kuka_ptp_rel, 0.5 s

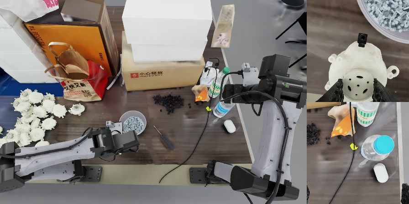R joints -14 78 98 -85 -7 -13, 274 -356 296, 44 1 -90, -1 -100 -1, 94. L joints -69 76 54 -64 -15 -78, 120 116 99, 26 2 -96, 15 -99 2, 30. Camera -44 -37 858, 45 0 -89, 1 -100 0

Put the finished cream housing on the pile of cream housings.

L: PTP_REL {A1 15.94, A2 -10.59, A3 -3.15, A4 -3.18, A5 2.16, A6 19.26}
L: GRIP(0.0)
